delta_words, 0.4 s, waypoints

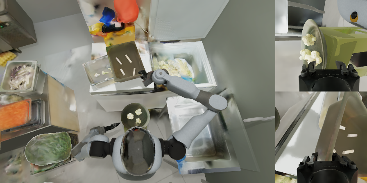R 26 972 541, -42 76 49, -49 -64 59, 38. L -198 1579 228, 79 47 39, -42 88 -21, 60. Camera 1212, 1 93 37, 100 -1 0

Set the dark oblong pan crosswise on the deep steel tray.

R left 145 down 9 away 14 ccw 8 close 38 L right 0 tipaway 0 open 1
